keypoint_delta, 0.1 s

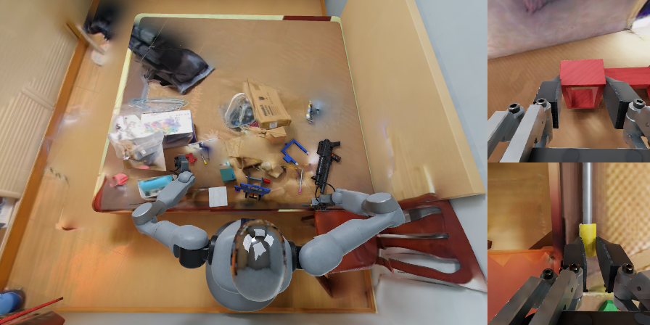R 496 1434 177, -21 98 -1, 1 2 100, 14. L -448 1396 512, -38 58 72, 91 35 20, 37. Camera 1454, 1 95 32, 100 -1 0

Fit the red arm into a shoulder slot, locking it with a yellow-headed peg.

R495470501504500513504500484 L496472490468491491536518505
